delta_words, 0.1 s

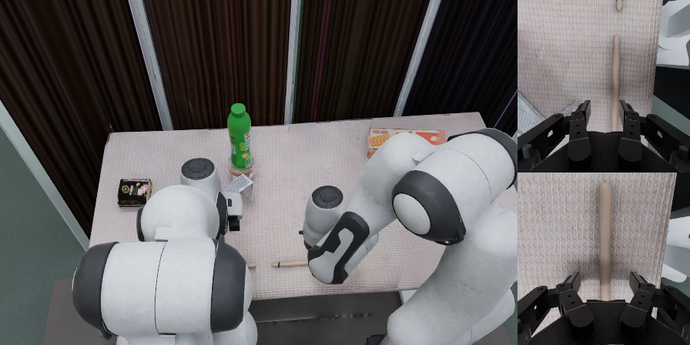R 157 1209 559, 1 100 -1, 7 -1 -100, 68. L -123 1111 567, 1 100 -1, 8 -1 -100, 40. Camera 1229, 0 81 58, 100 0 0

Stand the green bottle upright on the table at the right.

R up 37 away 2 tipaway 0 open 1 L right 0 tipaway 0
